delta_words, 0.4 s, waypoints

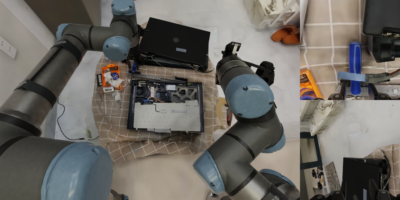R 241 499 320, 20 67 72, -17 74 -64, 38. L -103 683 402, -2 99 -10, 99 0 -17, 37. Camera 728, -3 95 32, 100 4 0

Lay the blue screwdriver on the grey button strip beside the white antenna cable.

R right 0 tipaway 0 open 1 L left 66 up 102 near 27 tipaway 4 tipright 1 open 1
